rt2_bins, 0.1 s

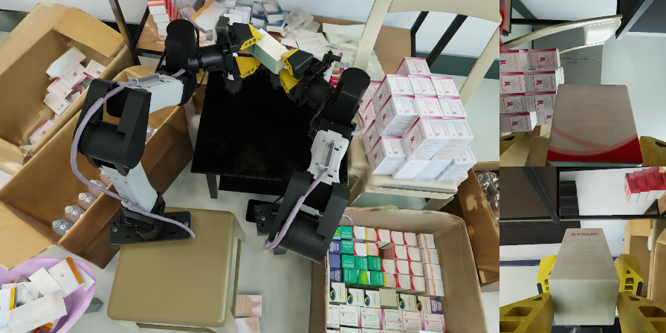R 290 -163 568, 78 63 -1, -2 1 -100, 42. L 342 -101 562, 19 -98 -1, 2 -1 100, 74. Camera -245 -14 1202, 41 -7 -91, -9 -100 3

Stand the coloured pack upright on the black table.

0 128 129 130 126 126 131 157 128 128 128 128 128 128 56
